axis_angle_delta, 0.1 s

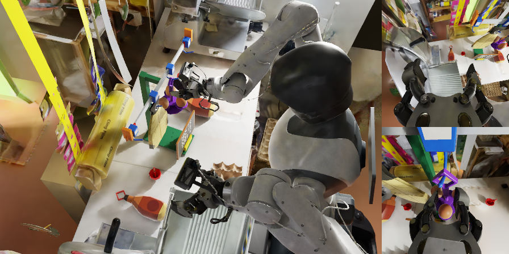R 528 -137 258, 94 2 -34, 1 -100 -2, 39. L 351 343 473, 81 -10 -58, -12 -99 0, 103. Camera 239 700 1335, 14 -53 -84, -97 -26 1

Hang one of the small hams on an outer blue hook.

right position: -0.7 -0.1 0.4; rotation: 0.53 -0.84 -0.11 0.2; gripper: 4.0
left position: 0.1 0.0 1.5; rotation: 0.90 -0.19 0.38 0.2; gripper: 10.4
